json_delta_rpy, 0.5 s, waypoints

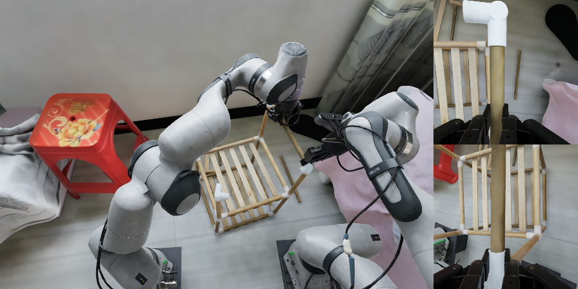R 269 -289 555, 0 45 -89, 20 -87 -44, 21. L 454 -243 552, 2 -14 -99, 23 -96 14, 18. Camera -110 50 1338, 52 -3 -86, -6 -100 -1

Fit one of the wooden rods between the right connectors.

{"right": {"position": {"x": 7.1, "y": 1.1, "z": -1.1}, "rotation": {"roll": 0.0, "pitch": 1.2, "yaw": -0.3}, "grip": 0.00}, "left": {"position": {"x": -12.9, "y": -2.3, "z": -1.2}, "rotation": {"roll": 0.0, "pitch": 0.2, "yaw": 0.1}, "grip": 0.00}}
